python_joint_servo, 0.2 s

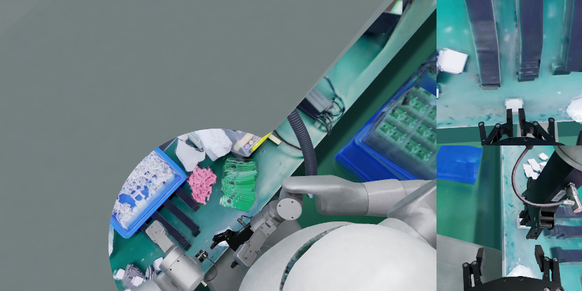R joints -7 33 -53 -118 -20 14 46, 127 95 58, -9 80 -59, 95 25 20, 71. L joints -59 61 112 -133 -138 -7 68, 148 182 26, -5 -1 -100, 25 -97 0, 9. Camera 184 81 1032, 21 -14 -97, -55 -83 0
right.servo_j([-0.116, 0.581, -0.918, -2.053, -0.349, 0.237, 0.811])
right.gripper.move(0.071)
left.servo_j([-1.021, 1.057, 1.953, -2.319, -2.407, -0.117, 1.181])
left.gripper.move(0.009)

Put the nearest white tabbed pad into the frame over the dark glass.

left.servo_j([-1.045, 1.069, 1.935, -2.336, -2.436, -0.103, 1.199])
left.gripper.move(0.034)
